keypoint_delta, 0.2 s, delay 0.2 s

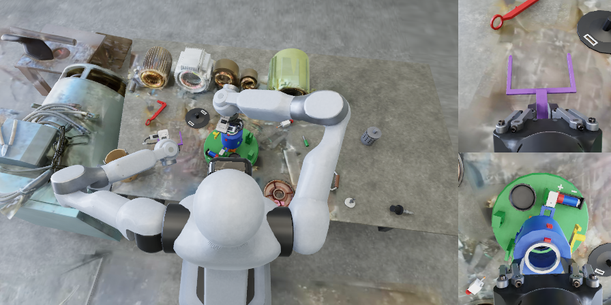R 26 1068 682, 7 97 25, -96 0 28, 61. L -275 1242 663, -12 87 48, 97 0 24, 18. Camera 1291, 1 89 46, 100 -1 0

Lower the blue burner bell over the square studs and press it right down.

R500509499461500511539500489 L500500500483501495517500504
